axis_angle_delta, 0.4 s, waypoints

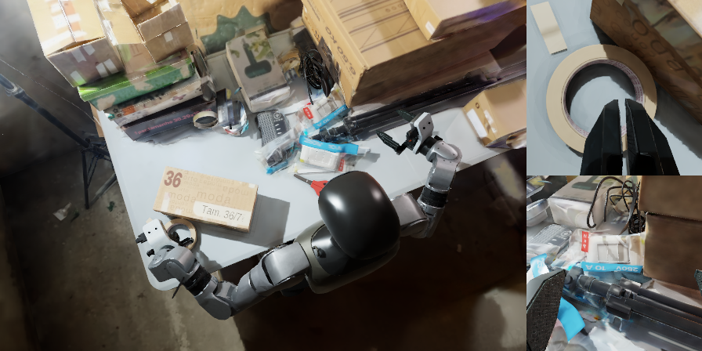R 233 -281 189, 89 34 -29, 35 -94 -3, 82. L 197 377 79, 52 -11 -85, 10 -98 19, 3. Camera 4 187 1072, 25 -10 -96, -39 -92 0

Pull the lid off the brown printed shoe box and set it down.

left position: -0.6 1.0 -2.4; rotation: -0.02 0.75 0.66 6.2; gripper: 0.3
